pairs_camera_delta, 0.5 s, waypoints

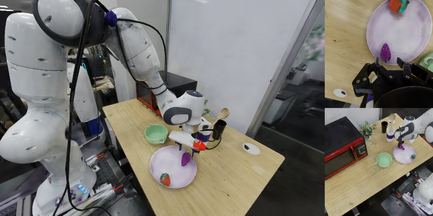R 131 237 661, 0 86 51, -84 -28 47, 68. Camera 606, 0 -86 -51

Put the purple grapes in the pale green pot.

position x=+0 y=+22 z=+10 rotation rx=+0.0 ry=+0.4 rz=+0.2 grip=+1
